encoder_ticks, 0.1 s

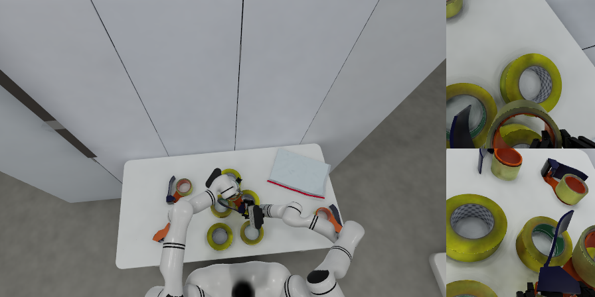R joints 34 83 -132 -99 -118 -46 136, 347 -61 120, 28 51 -81, 94 -1 33, 51. L joints -94 -97 160 53 -88 -50 -116, 460 -31 158, 32 -18 -93, 70 -61 36, 12. Camera 59 47 1397, 45 -2 -90, -8 -100 -2
2431,2997,543,924,702,1527,3597,51,984,943,3863,2655,1043,1477,733,12

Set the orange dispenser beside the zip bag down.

2431,2998,543,924,700,1524,3599,10,988,947,3864,2661,1046,1483,730,24
